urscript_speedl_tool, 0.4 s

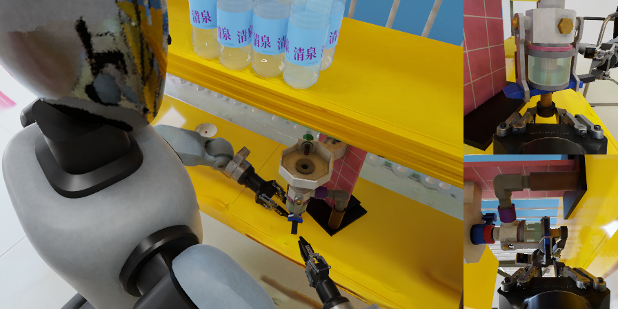R 188 855 511, -32 -1 95, -2 100 0, 19. L 184 896 632, 76 27 -59, -61 0 -79, 30. Camera 924, 0 71 70, 100 0 0

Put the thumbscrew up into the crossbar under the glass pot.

speedl(in_tool([0.000, 0.000, 0.000, 0.00, 0.00, 0.00]), a=5) # right
rq_move(206) # right
speedl(in_tool([0.005, 0.010, 0.000, 0.29, 0.01, -0.09]), a=5) # left
rq_move(208) # left
